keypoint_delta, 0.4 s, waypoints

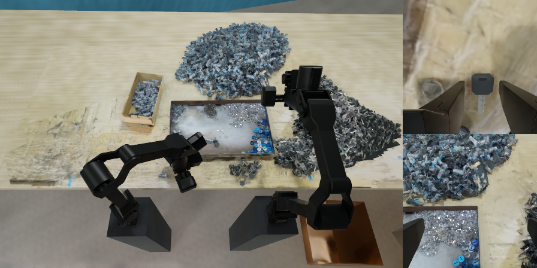R 294 622 528, 1 63 78, 100 -2 1, 86. L -70 889 327, -3 100 -1, 40 0 -92, 28. Camera 906, 1 87 50, 100 -2 0

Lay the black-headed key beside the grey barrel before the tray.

R500500500500500500500500500 L500471500498499504502499496
